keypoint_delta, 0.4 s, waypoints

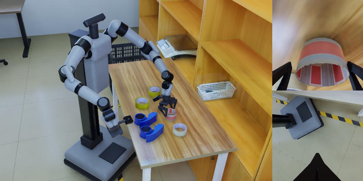R -116 1094 1179, 6 89 46, 44 39 -81, 0. L 224 1197 1491, 21 96 -18, 65 0 76, 87. Camera 1239, 0 56 83, 100 0 0

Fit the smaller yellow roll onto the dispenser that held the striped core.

R499500499502499501502499501 L498454514493497488513499511
